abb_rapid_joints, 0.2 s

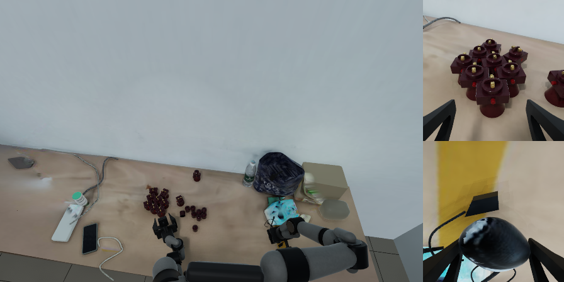R joints -62 67 -97 -99 -94 -29 -12, 304 -298 49, 17 5 -98, -28 96 0, 65. L joints 52 -1 8 -136 -2 7 9, 362 299 77, 88 44 -21, 45 -90 0, 71. Camera -123 33 1240, 67 2 -74, 4 -100 1
T_ROB_R: MoveAbsJ [-61.7,67.0,-96.6,-98.7,-93.8,-29.3,-11.7], vmax, fine, tool0;
T_ROB_R: g_MoveTo 65.0;
T_ROB_L: MoveAbsJ [52.2,-0.9,8.1,-136.2,-2.5,6.6,8.8], vmax, fine, tool0;
T_ROB_L: g_MoveTo 70.9;

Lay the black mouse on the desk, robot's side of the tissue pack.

T_ROB_R: MoveAbsJ [-58.0,64.6,-96.5,-95.8,-94.9,-26.6,-11.8], vmax, fine, tool0;
T_ROB_R: g_MoveTo 58.7;
T_ROB_L: g_MoveTo 71.9;
